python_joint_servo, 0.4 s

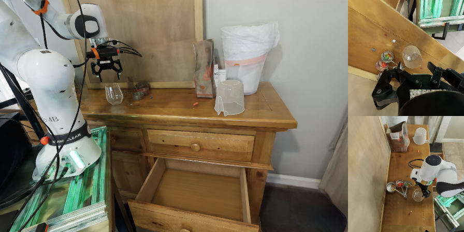R joints 31 -26 36 -156 26 137 -37, 155 372 137, -3 12 -99, -99 9 4, 87. Camera 207 -601 352, 25 85 -46, 94 -33 -10
arm.servo_j([0.549, -0.447, 0.631, -2.715, 0.451, 2.391, -0.642])
arm.gripper.move(0.087)

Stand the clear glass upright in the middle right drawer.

arm.servo_j([0.530, -0.324, 0.677, -2.753, 0.441, 2.549, -0.635])
